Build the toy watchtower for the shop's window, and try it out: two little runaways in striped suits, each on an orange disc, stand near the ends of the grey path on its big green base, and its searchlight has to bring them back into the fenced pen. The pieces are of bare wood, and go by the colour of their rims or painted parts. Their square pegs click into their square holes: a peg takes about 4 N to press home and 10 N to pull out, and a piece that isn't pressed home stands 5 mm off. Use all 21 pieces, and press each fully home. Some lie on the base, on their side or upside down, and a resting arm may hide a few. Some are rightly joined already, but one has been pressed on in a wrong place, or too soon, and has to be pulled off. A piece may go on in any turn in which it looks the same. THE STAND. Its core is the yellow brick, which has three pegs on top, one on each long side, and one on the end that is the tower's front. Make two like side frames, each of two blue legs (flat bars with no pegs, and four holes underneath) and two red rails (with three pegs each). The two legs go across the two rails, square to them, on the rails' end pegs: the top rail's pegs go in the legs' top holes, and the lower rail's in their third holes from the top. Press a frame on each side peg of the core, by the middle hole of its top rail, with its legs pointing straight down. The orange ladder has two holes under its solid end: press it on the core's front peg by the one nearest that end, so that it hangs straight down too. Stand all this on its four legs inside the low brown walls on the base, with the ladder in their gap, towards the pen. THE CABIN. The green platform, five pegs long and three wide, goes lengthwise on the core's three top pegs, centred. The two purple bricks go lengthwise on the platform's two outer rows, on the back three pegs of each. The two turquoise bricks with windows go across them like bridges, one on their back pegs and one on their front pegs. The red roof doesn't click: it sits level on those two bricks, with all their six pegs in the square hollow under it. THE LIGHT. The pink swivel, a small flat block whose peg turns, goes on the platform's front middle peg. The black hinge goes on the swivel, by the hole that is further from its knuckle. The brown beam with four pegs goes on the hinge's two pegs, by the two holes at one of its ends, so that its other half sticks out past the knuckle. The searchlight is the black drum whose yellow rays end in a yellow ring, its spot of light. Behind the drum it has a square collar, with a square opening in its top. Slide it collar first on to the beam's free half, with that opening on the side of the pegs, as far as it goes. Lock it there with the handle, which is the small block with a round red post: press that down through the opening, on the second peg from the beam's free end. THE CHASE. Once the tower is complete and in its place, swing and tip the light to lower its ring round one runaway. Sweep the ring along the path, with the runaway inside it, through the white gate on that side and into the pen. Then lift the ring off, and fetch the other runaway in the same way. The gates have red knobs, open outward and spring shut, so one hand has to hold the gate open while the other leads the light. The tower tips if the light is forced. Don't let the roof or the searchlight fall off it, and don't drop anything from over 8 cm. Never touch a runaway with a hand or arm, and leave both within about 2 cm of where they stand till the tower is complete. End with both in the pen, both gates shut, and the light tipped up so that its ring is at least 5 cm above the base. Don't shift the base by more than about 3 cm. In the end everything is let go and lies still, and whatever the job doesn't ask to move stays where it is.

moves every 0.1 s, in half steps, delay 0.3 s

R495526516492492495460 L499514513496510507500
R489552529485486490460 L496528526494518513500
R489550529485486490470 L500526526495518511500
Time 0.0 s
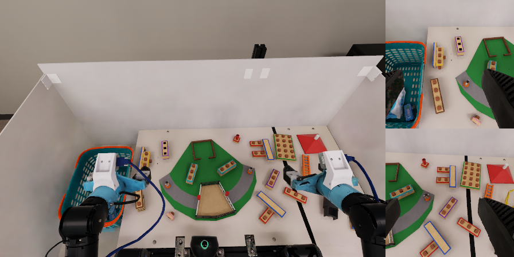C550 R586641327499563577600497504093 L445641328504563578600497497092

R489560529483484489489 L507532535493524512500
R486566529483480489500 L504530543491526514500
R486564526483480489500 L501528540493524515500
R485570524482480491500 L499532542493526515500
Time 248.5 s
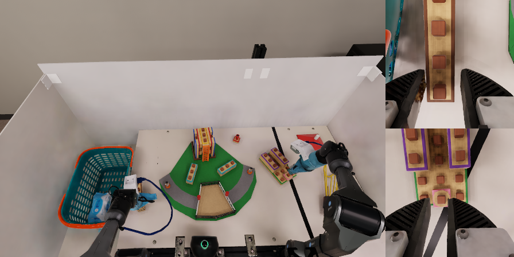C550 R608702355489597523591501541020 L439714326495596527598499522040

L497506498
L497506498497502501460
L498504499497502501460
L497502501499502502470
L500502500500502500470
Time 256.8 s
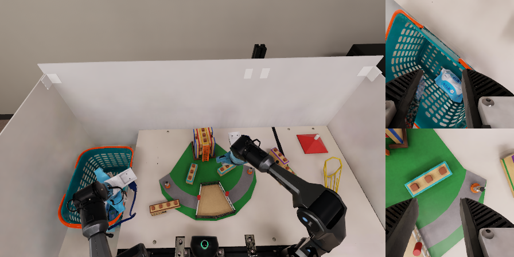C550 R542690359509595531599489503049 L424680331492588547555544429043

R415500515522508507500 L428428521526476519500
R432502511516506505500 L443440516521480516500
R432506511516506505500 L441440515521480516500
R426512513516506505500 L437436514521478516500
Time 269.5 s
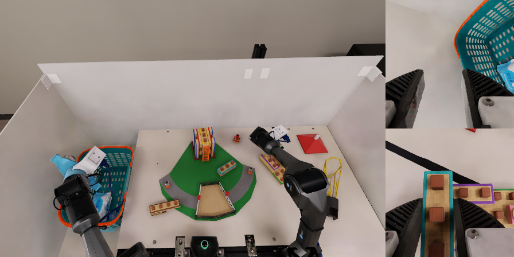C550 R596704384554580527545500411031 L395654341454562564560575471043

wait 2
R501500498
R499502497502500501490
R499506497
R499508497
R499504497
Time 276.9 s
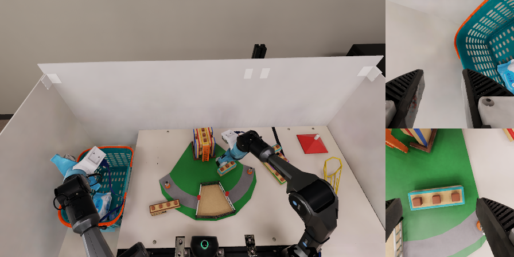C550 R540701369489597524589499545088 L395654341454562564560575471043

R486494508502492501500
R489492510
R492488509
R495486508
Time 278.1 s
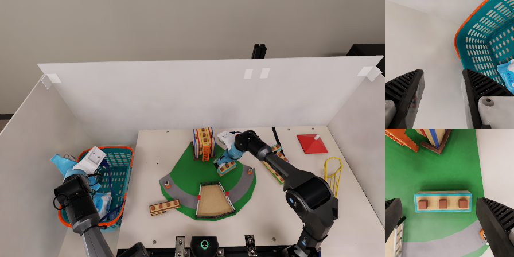C550 R537702369486597522585500553088 L395654341454562564560575471043

hold
R507516497
R510530495
R510530495
R507530497
R504528500
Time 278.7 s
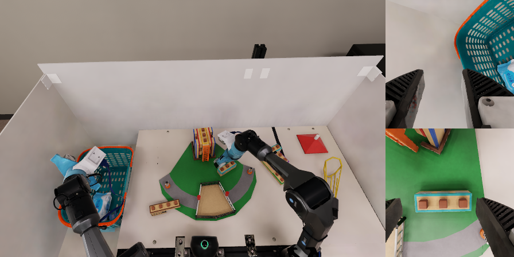C550 R537703369486597521585500552088 L395654341454562564560575471043

R504528500
R504528500
R504528500
R504528500
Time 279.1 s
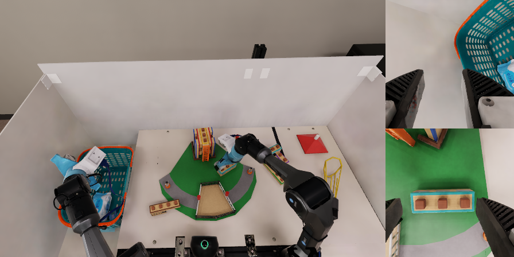C550 R538707368487597521585500552088 L395654341454562564560575471043

R506528499
R506526499
R506524499
R504518500
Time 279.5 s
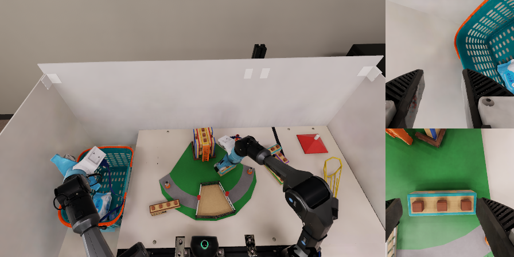C550 R538710368486597522585500552088 L395654341454562564560575471043

R504514500
R504512500
R504510500
R504512500
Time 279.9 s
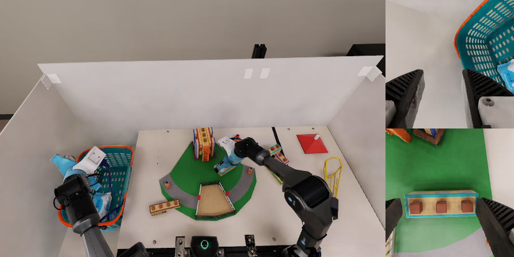C550 R538711368486597522585500552088 L395654341454562564560575471043

R504510500
R503506499500498500460
R501502498500500500460
R501500498500500500460
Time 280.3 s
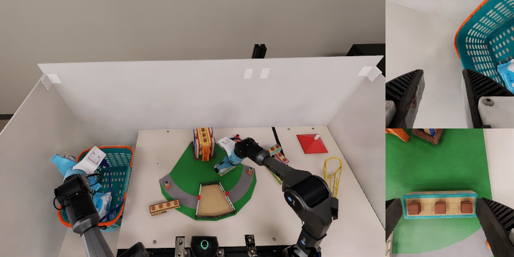C550 R538712368487597522585500552088 L395654341454562564560575471043

R501500498500500500460
R501500498500500500460
hold
hold
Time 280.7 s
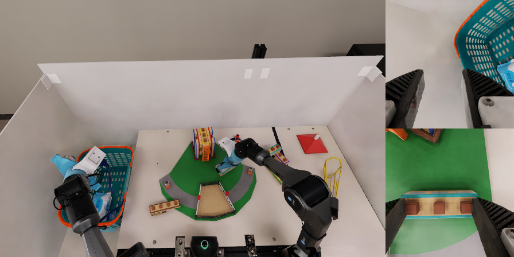C550 R538713368487597522585500553077 L395654341454562564560575471043

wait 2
R503468499
R504434500
R514398500500502500490
R520366506
R537360505510504504490
R548364502511504505490
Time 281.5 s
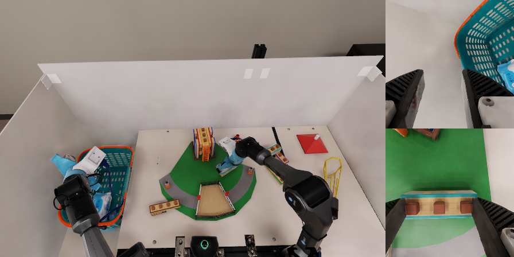C550 R539709367487597520585500552077 L395654341454562564560575471043

R564396500511504505490
R571422500511504505490
R573444501512502503490
R575464500507502500490
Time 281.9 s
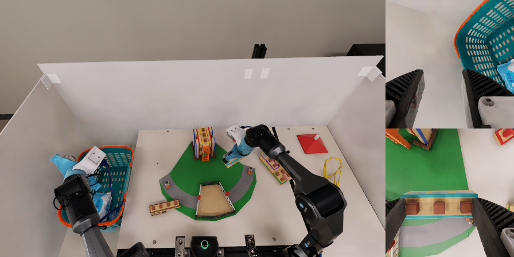C550 R546690368487596524586499550077 L395654341454562564560575471043

R579480498
R581488499503502499490
R582490497
R582488497504502498490
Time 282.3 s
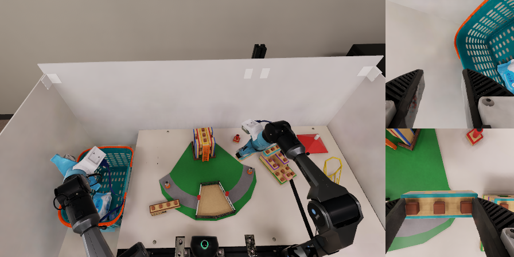C550 R559682369486594530588498548077 L395654341454562564560575471043

R580488501
R580490501504502498490
R582494502
R580496501501500498490
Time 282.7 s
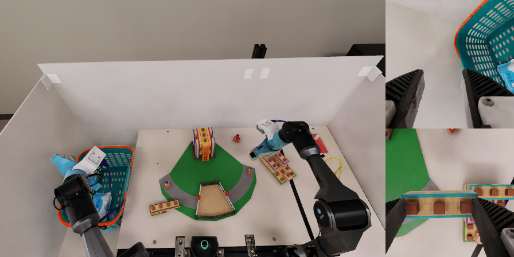C550 R573682369488594530589497546077 L395654341454562564560575471043

R575510500498500499490
R571524500494500499490
R563532502491500499490
R541524502493500500490
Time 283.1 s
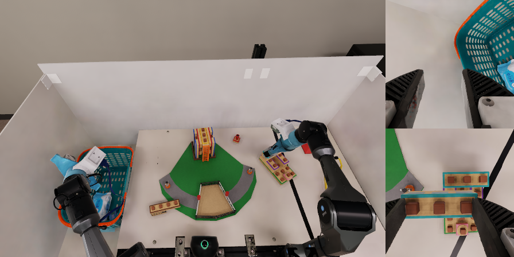C550 R588682369490594532590495544077 L395654341454562564560575471043

R523526500494498501490
R511526502495498504490
R508530503
R508530505496500502490
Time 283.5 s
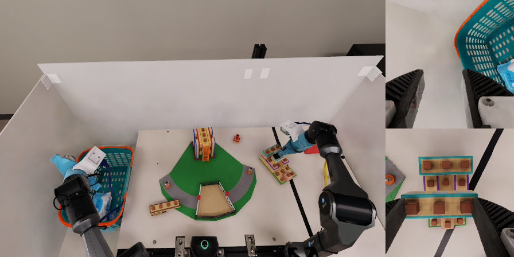C550 R598687369491596528590496544077 L395654341454562564560575471043

R507524507
R505516508
R505514508499500502490
R505514508
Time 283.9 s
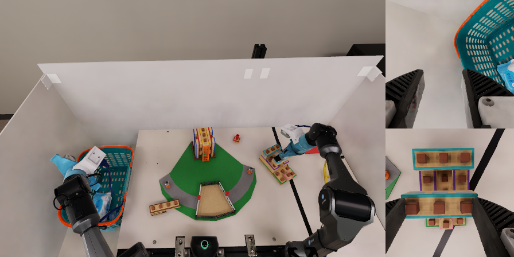C550 R600692368489596524590499544077 L395654341454562564560575471043

R504514505
R503512507
R501506506
R499500506
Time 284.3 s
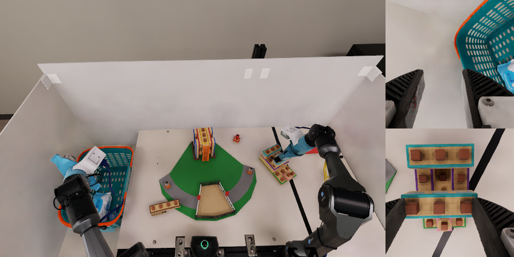C550 R601695368489597523590500544077 L395654341454562564560575471043

R499498506
R499496506
R499496506
R499496506
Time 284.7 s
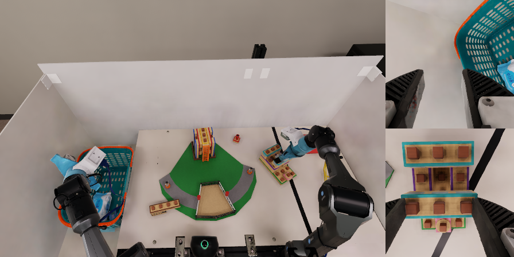C550 R601697368489597523590500544077 L395654341454562564560575471043

R500496504
R500496504
R500496504
R501496503
R501496503
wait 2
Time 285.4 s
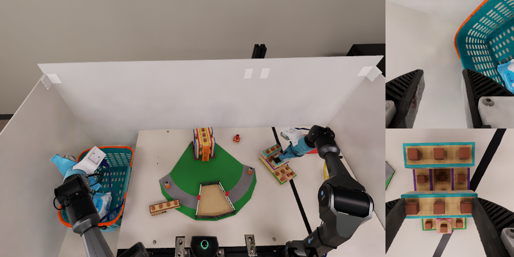C550 R601697369489597523590500544077 L395654341454562564560575471043

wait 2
R499506502498498499490
R496510502497496498490
R497510501
R498506499
hold
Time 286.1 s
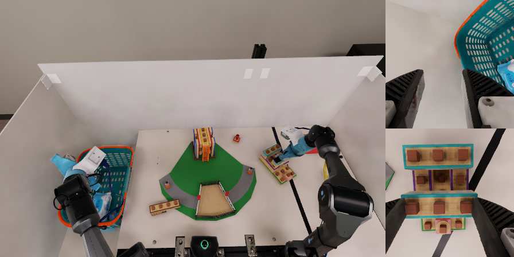C550 R601697369489597523590500544077 L395654341454562564560575471043

hold
hold
hold
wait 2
R501504498
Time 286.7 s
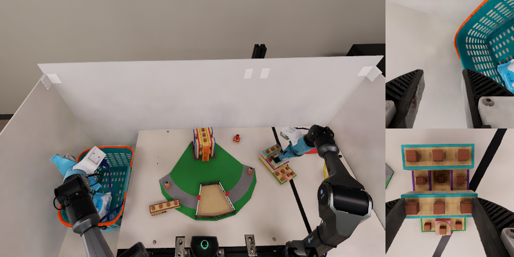C550 R601698369488597523590500545077 L395654341454562564560575471043

R499504497502500501490
R499508497
R500510496
R499510494
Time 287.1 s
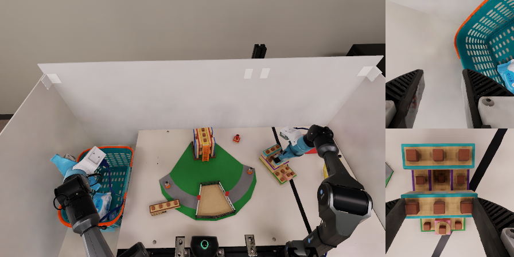C550 R601698369489597523589500545077 L395654341454562564560575471043

R497508493
R494504491
R491504492500502504490
R498504492499502502490
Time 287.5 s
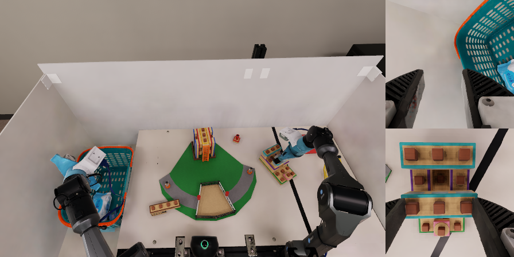C550 R601699369489597523589499546077 L395654341454562564560575471043

R506504490498504499490
R501510491
R496516495498502503490
R496540481494502506490
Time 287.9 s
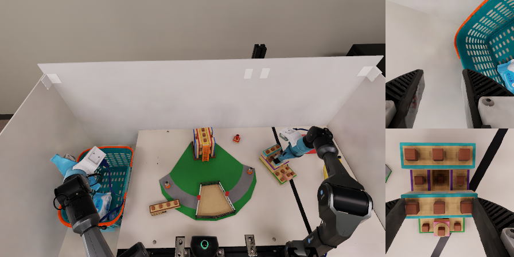C550 R601699369489597524589498546077 L395654341454562564560575471043

R498564466486502508490
R496578457479500511490
R499590450470500514490
R492586457468498506490
